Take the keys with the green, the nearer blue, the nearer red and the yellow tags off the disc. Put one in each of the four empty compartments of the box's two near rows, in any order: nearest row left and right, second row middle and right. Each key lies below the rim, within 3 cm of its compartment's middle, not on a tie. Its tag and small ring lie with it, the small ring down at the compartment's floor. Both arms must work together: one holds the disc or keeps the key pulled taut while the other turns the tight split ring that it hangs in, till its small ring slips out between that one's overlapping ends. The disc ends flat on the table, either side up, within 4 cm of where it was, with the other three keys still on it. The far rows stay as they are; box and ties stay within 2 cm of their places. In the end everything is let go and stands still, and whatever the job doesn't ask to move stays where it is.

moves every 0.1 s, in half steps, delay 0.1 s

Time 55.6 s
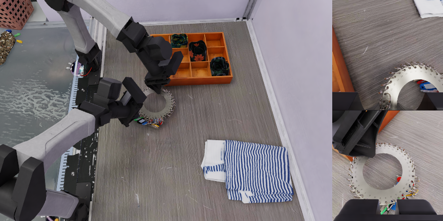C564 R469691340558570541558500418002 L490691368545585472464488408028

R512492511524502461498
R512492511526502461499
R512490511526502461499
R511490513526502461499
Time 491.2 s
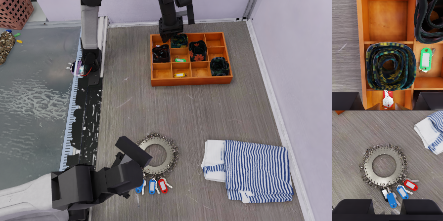C564 R469676281534583544578500438010 L494691437518598500502499400027

L477434433500508496500
L474458415498510496500
L479472401498512494500
L482478407498510492500
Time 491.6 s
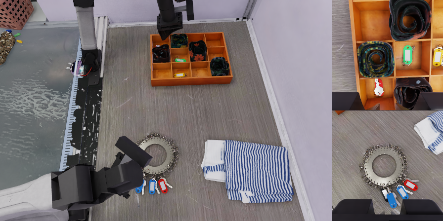C564 R469676281534583544578500438010 L493682428520598499497499400027

L488480411501508488500
L498478412501508484500
L502476412501506482500
L504476414501506482500
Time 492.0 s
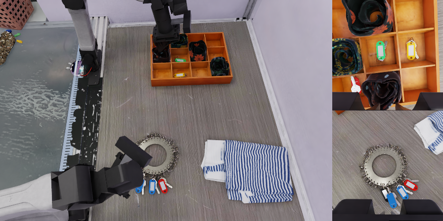C564 R469676281534583544578500438010 L490682413521598495490497401027

L504476416501506482500
L504478418503506482500
L504478418503506482500
L504478418503504480500
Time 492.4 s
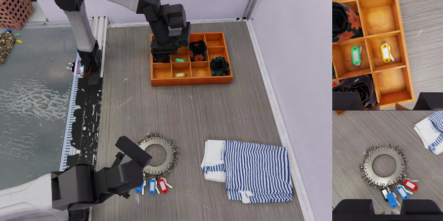C564 R469676281534583544578500438010 L489681397525596493483497402027

L504478418501504480500
L504476420501504480500
L506480418501504480500
L506482418501504480500
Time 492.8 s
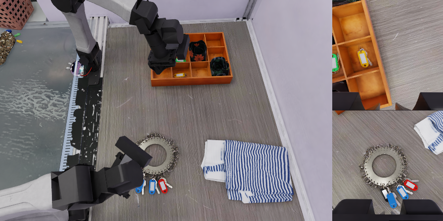C564 R469676281534583544578500438010 L489681383530595491476498403027

L509486426499504482500
L513494427499504484500
L516504425499504484500
L519504439499502486500
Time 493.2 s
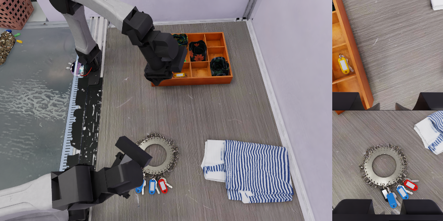C564 R469676281534583544578500438010 L487682370534593488471498404027

L519502429497504484500
L520500425497504482500
L521498435499504484500
L520498425497506482500
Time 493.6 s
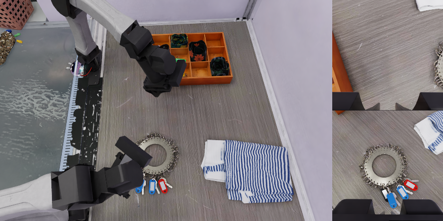C564 R469676281534583544578500438010 L487686359536592486467499406027

L524496419495506482500
L525492429495504482500
L524494421495504482500
L522494419495504482500
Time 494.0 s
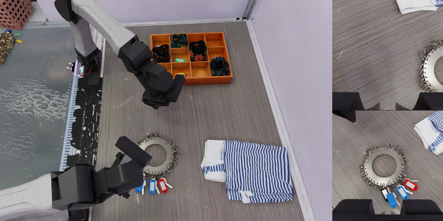C564 R469676281534583544578500438010 L487689349539591483462499408027

L523490427495504482500
L520494423495506482500
L521492427495506484500
L521492429495504484500
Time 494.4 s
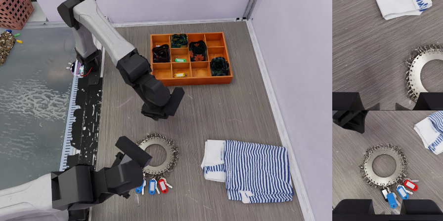C564 R469676281534583544578500438010 L488692338541589481458500409027

L519488447495502486500
L516486455495502486500
L518484459495502488500
L518486457497502488500
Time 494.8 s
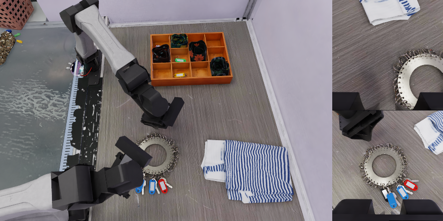C564 R469676281534583544578500438010 L488694331543587478455500411027

L514486459497502488500
L512486465497502488500
L511484469496502490500
L513484471496500490500
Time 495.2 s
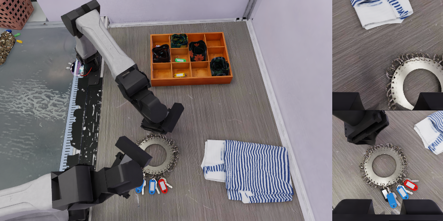C564 R469676281534583544578500438010 L489695326544586476453500412027

L513484469496500490500
L511484470496500490500
L511484474498500490500
L511482480498500492500
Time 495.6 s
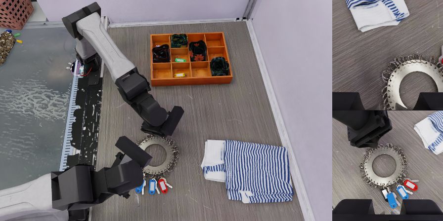C564 R469676281534583544578500438010 L489696324545586476453500412027

L513480485498500492500
L511480488498500492500
L511482488498500492500
L510482490498500492500
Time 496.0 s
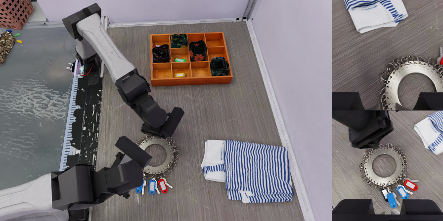C564 R469676281534583544578500438010 L489695323546585475453500412027

L510482490498500492500
L508482490498500492500
L508482490498500492500
L508484490498500492500
L508484492500500494500
L508484492500500494500
L506484492500500494500
L506484492500500494500
L506484492500500494500
L508484494500500494500
L506484492500500494500
L506486494
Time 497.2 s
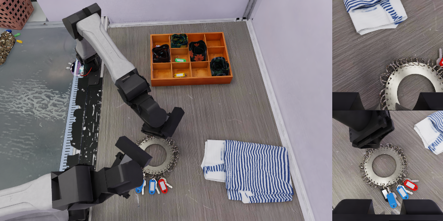C564 R469676281534583544578500438010 L490695322546585475453500412027

L504488494
L504488494
L504488494
L504488494
L504488494
L504488494
L502492496
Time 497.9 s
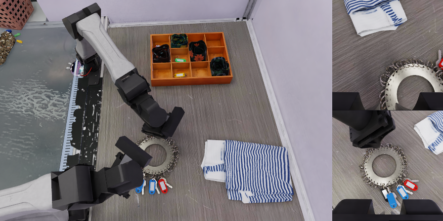C564 R469676281534583544578500438010 L491694322547584474453500412027

hold
hold
L498502504
L502514502502500500533
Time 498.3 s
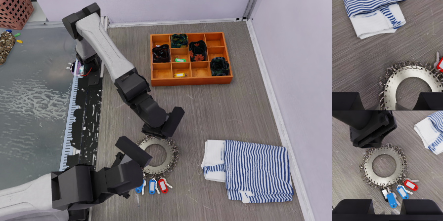C564 R469676281534583544578500438010 L491693321548584474453500412027

L504526498502500500533
L506540496502502500520
L508546494
L506546496
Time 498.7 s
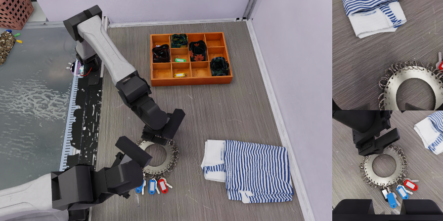C564 R469676281534583544578500438010 L491696320548584475453500412061

L506544498
L504534500
L504528500
L502528502
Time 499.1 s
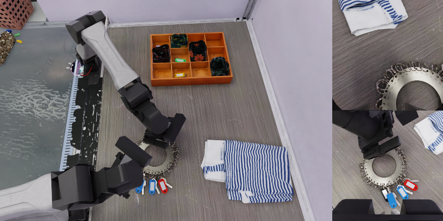C564 R469676281534583544578500438010 L492701320548584475453501412061

L500530504
L500532506
L498530506
L500528506
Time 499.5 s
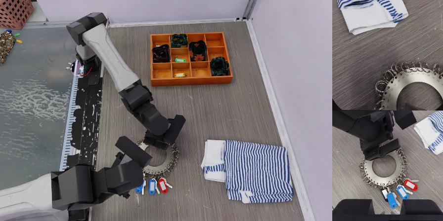C564 R469676281534583544578500438010 L492704319548584474453500412061

L500528506
L500526506
L498522506
L498516506
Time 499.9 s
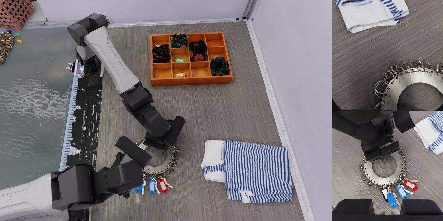C564 R469676281534583544578500438010 L492706319549584474453500412061

L498514508
L498514508
L498514508
L498514508
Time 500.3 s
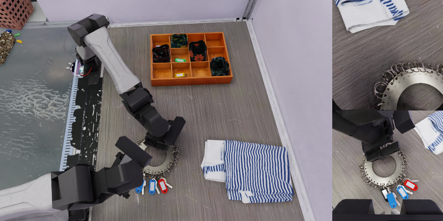C564 R469676281534583544578500438010 L493706319549583474453500412061

L498514508
L498514508
L498514508
L498514508
L498512508
L496510506
L496510506
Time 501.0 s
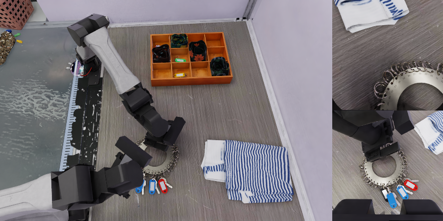C564 R469676281534583544578500438010 L492707319549583474452500412061

L494506504502500500460
L492502500502500502460
L492504502502500502460
L492506506504500504470
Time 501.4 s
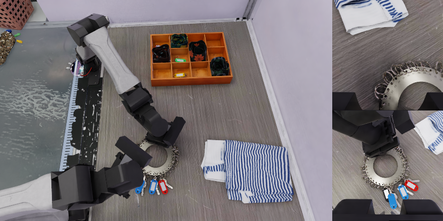C564 R469676281534583544578500438010 L493706319550582473452501412030

L490508506504500504471
L490508506504500504472
L490508506504500504472
L490508506
